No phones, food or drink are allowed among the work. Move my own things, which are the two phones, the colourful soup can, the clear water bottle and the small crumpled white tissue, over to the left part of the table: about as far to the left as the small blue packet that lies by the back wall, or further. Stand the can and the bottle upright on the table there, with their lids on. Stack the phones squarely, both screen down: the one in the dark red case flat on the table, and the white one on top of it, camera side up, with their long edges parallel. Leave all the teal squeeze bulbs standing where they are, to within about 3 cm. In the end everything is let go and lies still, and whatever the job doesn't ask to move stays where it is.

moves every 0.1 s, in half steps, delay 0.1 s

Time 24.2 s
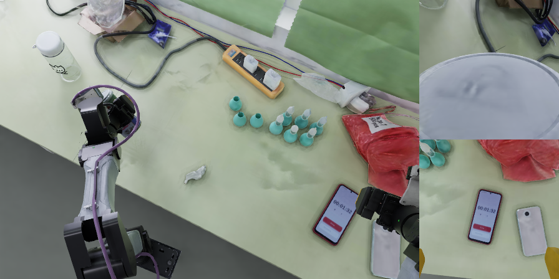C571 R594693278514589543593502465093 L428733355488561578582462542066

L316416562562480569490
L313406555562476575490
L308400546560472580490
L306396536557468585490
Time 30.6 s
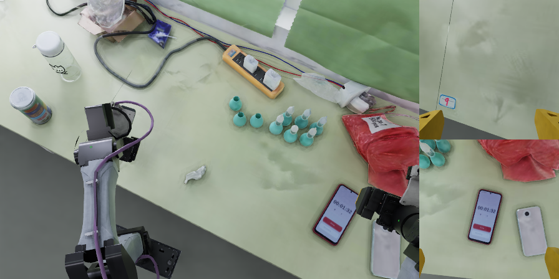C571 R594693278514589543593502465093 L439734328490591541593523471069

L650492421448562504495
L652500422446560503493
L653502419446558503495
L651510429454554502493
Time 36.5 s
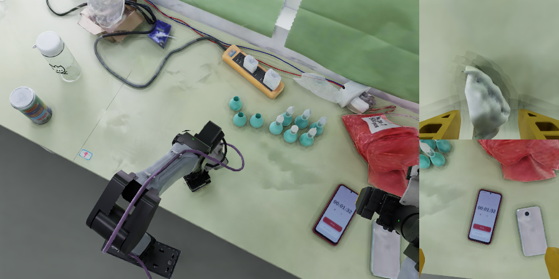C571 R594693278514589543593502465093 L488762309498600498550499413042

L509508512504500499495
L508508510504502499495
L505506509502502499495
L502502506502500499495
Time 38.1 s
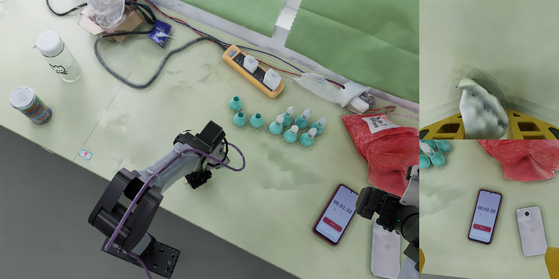C571 R594693278514589543593502465093 L488763310498600498549499413021

L461390498495486504500
L420396526504464499500
L379418543507444497500
L345458541502430499500
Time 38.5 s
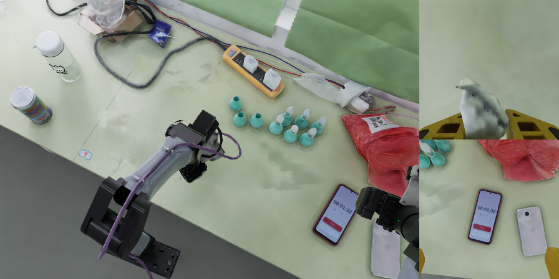C571 R594693278514589543593502465093 L482752313499600499559500419021

L341478536500426500500
L344484533500426500500
L346484534500424500500
L348486538500422500500
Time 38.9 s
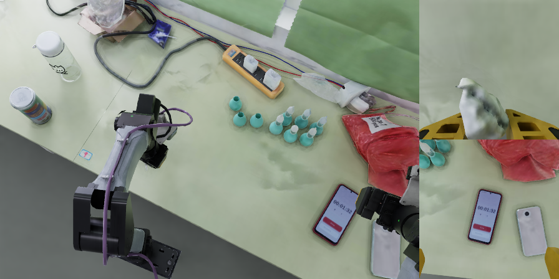C571 R594693278514589543593502465093 L455750320500600499588500452021

L349490541498420501500
L348492540496420500500
L348492538496418500500
L346492540498420501500
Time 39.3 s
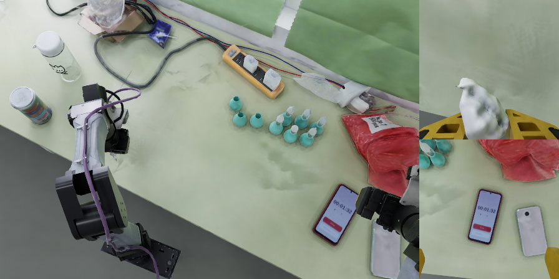C571 R594693278514589543593502465093 L430750328500600499600500495021

L346494538498420501500
L362514537500434500500
L378536533501446502500
L429550516500468500500
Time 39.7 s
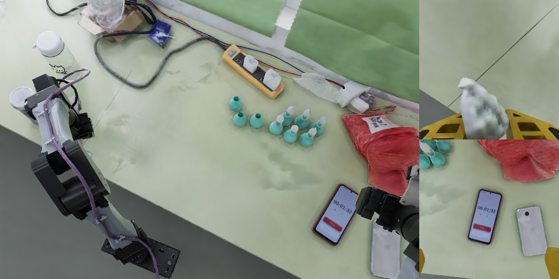C571 R594693278514589543593502465093 L405752336499600501594500534021

L461554510501484502500
L483538506503494501500
L490530502
L495528498498498501500
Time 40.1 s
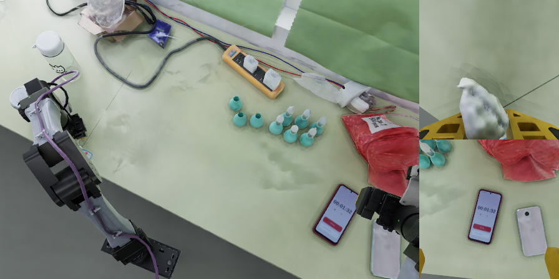C571 R594693278514589543593502465093 L399759338500600500591500543021

L494528496
L496522495
L495516493
L496510495497498499526
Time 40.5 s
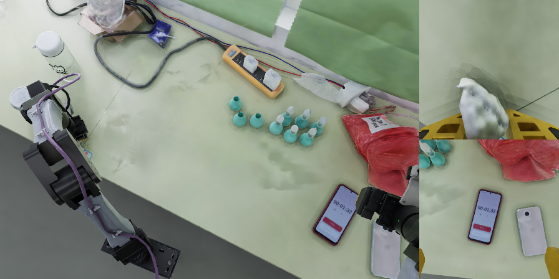C571 R594693278514589543593502465093 L399762337500600499590500543021

L494506496497498499526
L494506496497498499515
L494504496
L494502496
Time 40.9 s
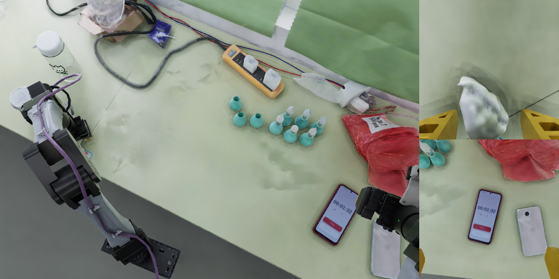C571 R594693278514589543593502465093 L399763337500600499590500543047

L494502496
L494502496
L494502496
L494502496
L495502498
L496500500
L498498501
L498496501
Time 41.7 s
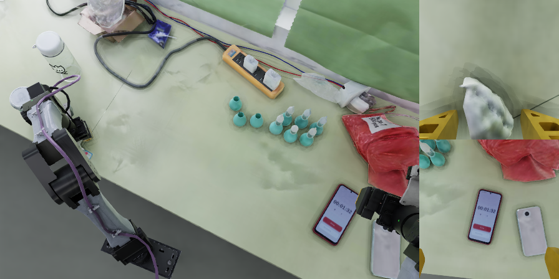C571 R594693278514589543593502465093 L399763337501600498590500543047

L498496501
L498496501
hold
hold
L498496501
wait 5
R503512501496506501500 L507486489495500498500
R505524502494510502500 L512472481492500495500
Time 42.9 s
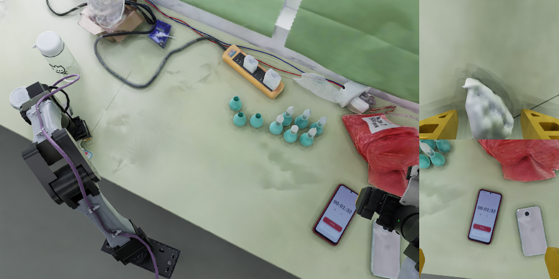C571 R594693278514589543593502465093 L399763337501600498590500543047

R501560504486520507500 L515434482492500495500
R498594507476524511500 L515400484495502493500
R493624511469528514500 L527372503512508491539
R495640515463532516500 L540356517527516488539
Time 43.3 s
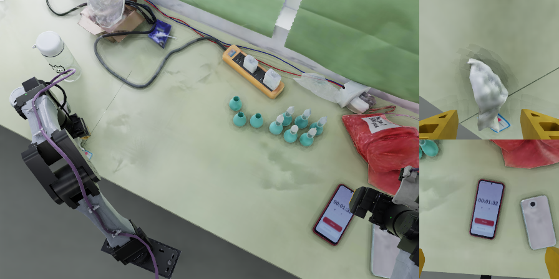C571 R592702277511594534591504458093 L399756336504600495590499544056

R496648517463532516500 L575366523551528481528
R494650519465530515500 L602382528567542475508
R497642520474524510500 L625404520572548471500
R499634520481518505500 L632422521576552469500
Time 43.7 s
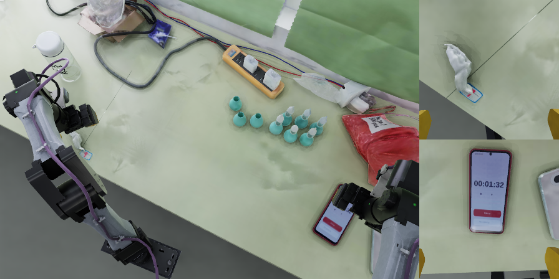C571 R590726279503599511585504447093 L408739338513598514593483534092

R500622513488512502500 L628428527579554471500
R501612508491508499500 L624424530582556474500
R499586496491506499500 L623418533585556477500
R496564489489502500500 L624414530588556478500
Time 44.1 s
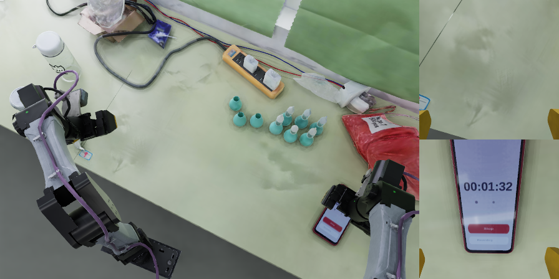C571 R589745279499600502582502442093 L426731337535587535591460508092

R497536491493502498500 L623416527587556480500
R499522492493502498500 L622416523587556480500
R499514492493502498500 L613424517581550483500
R497514491493500498500 L605430512575546485500
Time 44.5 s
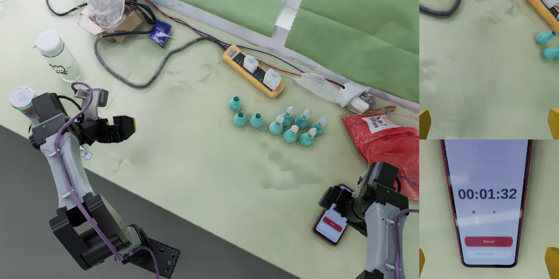C571 R589750280499600502581502442093 L443724338554568550584452475092

R496512489493500498500 L579444507559536491500
R495512487491500499500 L557456504545526496500
R494512485491500499500 L536466504534518500500
R494512485491500499500 L526472501528514500500
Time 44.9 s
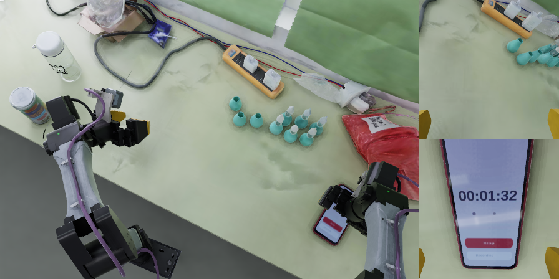C571 R589750280499600502581502442093 L452720339565554553576452456092

R495512487491500499500 L520472503526512501500
R494512485491500499500 L520474501524510502500
R494512485491500499500 L518474502524510502500
R494512485491500499500 L519476499522510502500
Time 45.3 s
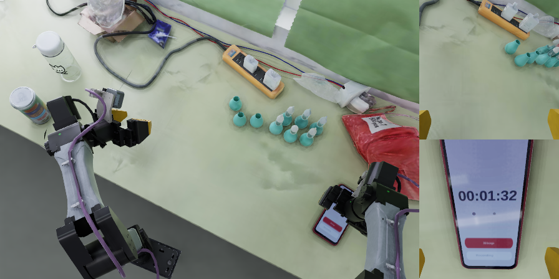C571 R589750280499600502581502442093 L453719339566553554575453454092

R494512485491500499500 L519476499522510502500
R494512485491500499500 L519476499522510502500
R496510489494502500500 L519476499522510502500
R497508491 L519476499522510502500
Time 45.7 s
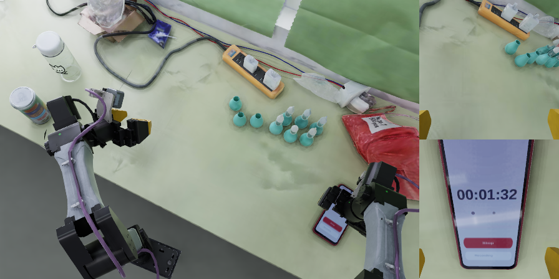C571 R589751280500600501582501442093 L453719339566553554575453454092

R500504494 L519476499522510502500
R499504496 L515478499520508503500
R499502496 L507484502513506501500
R499502496 L503494503507504502500
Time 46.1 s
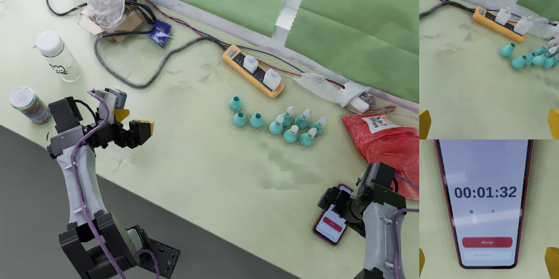C571 R588751279500600500581501442093 L455717339567549555574457448092

R500502496
R499502496
R499502496
R499502496
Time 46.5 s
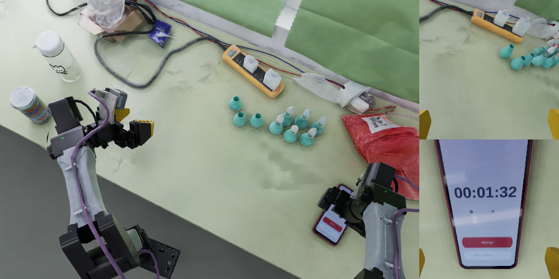C571 R588751279500600500581501442093 L455716339567549556574459447092

R499502496
R499502496
R499502496
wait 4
R503512503500498500500
R506522511504498499500
R506536511
R507542512505496496500
R506538511505496496500
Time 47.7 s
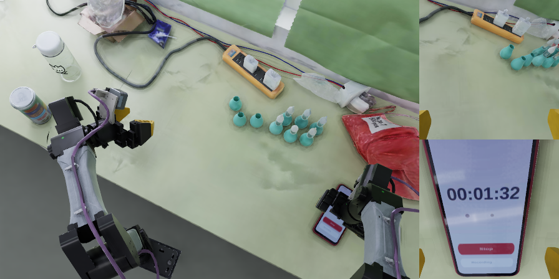C571 R588756278499600498581500441093 L455716339568549555574459446092

R507534512506496498500
R507526512506496498500
R505520513506496498500
R503518509
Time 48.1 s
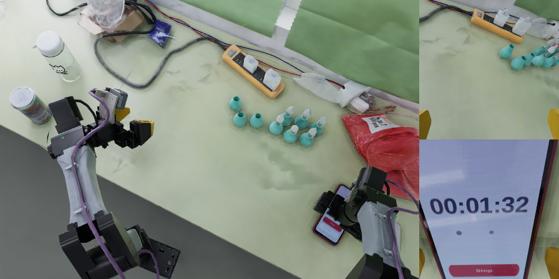C571 R588762278499600498581500441093 L455716339568549555574459446092

R502516506504496499500
R502510506
R501510504
R501510502
R501510504
R501510502
R501510502
R501510504
R501510502
R501510504502496499460
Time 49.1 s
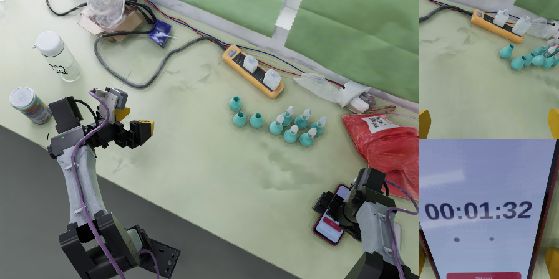C571 R588763278499600498581500441093 L455716339568549555574459446092

R501510504502496499460
R503510501500496500460
R503510501500498500460
R496494495497496503460
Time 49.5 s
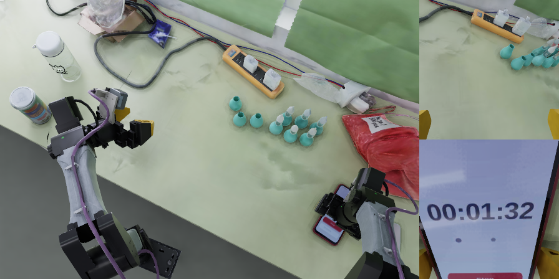C571 R588763278499600498581500441078 L455716339568549555574459446092

R489480489496496506490
R479440506512490510490
R467402521529484515490
R444386540556474520490
R430382565583466522490
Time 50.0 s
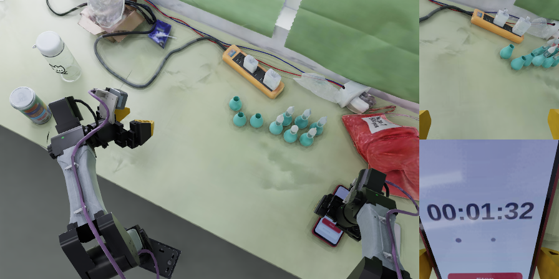C571 R586759277496600501582504443078 L455716339568549555574459446092

R417398563593462525490
R409416553593456527490
R410418555593452527490
R413408564601450524490
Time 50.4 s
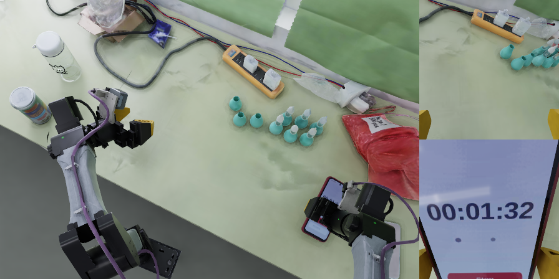C571 R574749279482593532586531460078 L455716339568549555574459446092

R417396569606448520490
R418390567607444518490
R419384564608440515490 L514488508511504496500
R418378561609436513490 L527478515521510494500
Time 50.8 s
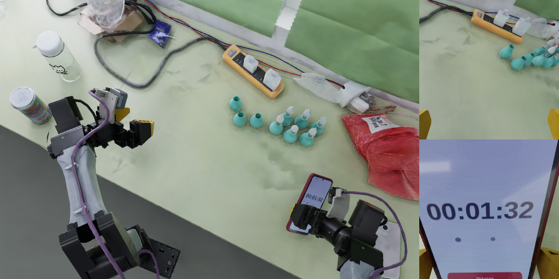C571 R562744283463574557585551489078 L456716339568548556574459446092

R416376555612434509490 L570468515536526489500
R415372547614432507490 L603464506546538481500
R414370539614428502490 L635464479549550477500
R415368534613426500490 L646454463554556473500
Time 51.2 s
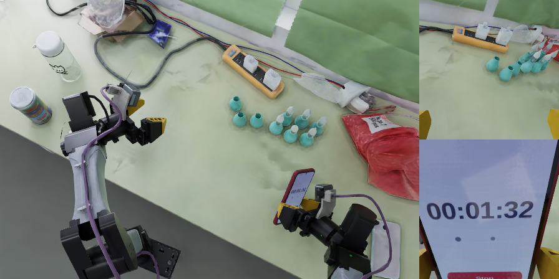C571 R551738287443548567578556527078 L467714342578536551562464430092

R414376526611424499490 L642448434554562473500
R414384515608424498490 L634450412552564474500
R415390508606424497490 L616458386548566475500
R417392501603424496490 L604464367547568476500
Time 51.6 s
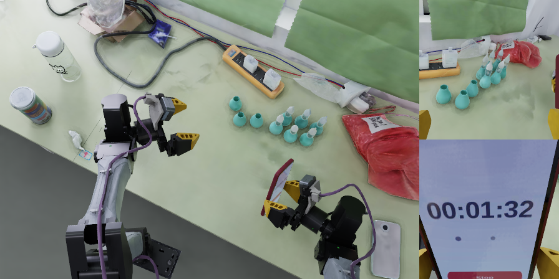C571 R539731292422522559562542566078 L492710331595515526529476407092

R425400498593430497490 L587472356544566479500
R432404502587436498490 L574478351541564483500
R453412507574450498490 L567486366531550486500
R469428507557464498490 L565494384523538487500
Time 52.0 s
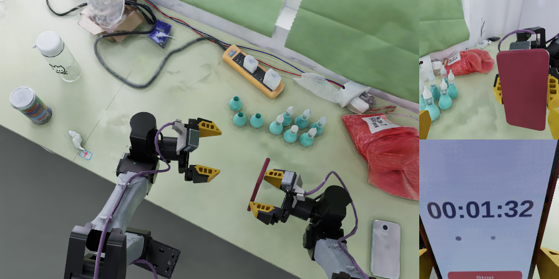C571 R527726293407506537538524590078 L508707309599503490490493401092

R484440502545476496490 L555504424511522494500
R491448499537484497490 L544506458501508497500
R495452498533486496490 L525506493496494501500
R497456499531488497490 L512510510494486502500
